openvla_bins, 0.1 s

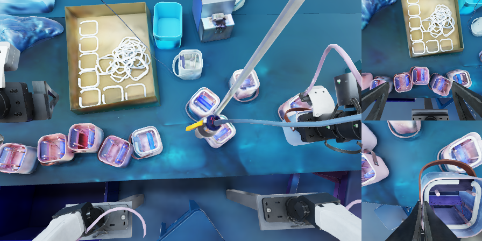R 326 17 537, -8 5 100, 99 -12 9, 2. L -310 -46 400, -5 -20 98, 100 -3 4, 90. Camera 691, 2 -29 -96

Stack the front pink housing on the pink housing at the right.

131 125 129 128 129 131 0 128 128 128 128 128 128 255
